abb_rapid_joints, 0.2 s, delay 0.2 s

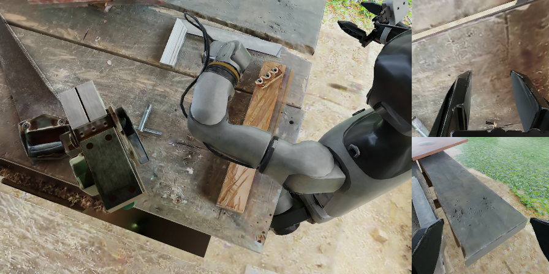R joints -6 -16 -33 -46 11 65 40, 302 -210 145, 92 26 -29, 26 -96 -2, 82. L joints -89 56 -82 0 -45 75 -46, 301 154 53, 6 -4 -100, -88 -48 -3, 35. Camera -51 355 828, 31 -15 -94, -44 -90 0
T_ROB_R: MoveAbsJ [-6.1,-16.1,-33.0,-45.8,11.0,64.9,40.1], vmax, fine, tool0;
T_ROB_R: g_MoveTo 81.8;
T_ROB_L: MoveAbsJ [-89.2,56.2,-81.6,-0.1,-45.1,75.3,-45.6], vmax, fine, tool0;
T_ROB_L: g_MoveTo 35.2;

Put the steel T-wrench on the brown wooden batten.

T_ROB_L: MoveAbsJ [-90.8,60.9,-96.7,22.5,-31.7,60.9,-57.9], vmax, fine, tool0;
T_ROB_L: g_MoveTo 32.8;
